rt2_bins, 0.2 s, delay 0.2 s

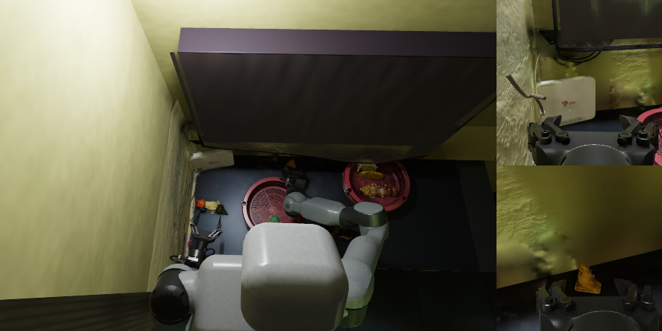R 593 -175 51, 80 -5 -60, -16 -98 -13, 76. L 298 208 204, 95 -16 -26, -16 -99 -1, 89. Camera 18 21 1540, 36 2 -93, 3 -100 -1

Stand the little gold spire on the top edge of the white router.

0 133 128 124 128 128 128 38 128 128 128 128 128 128 0
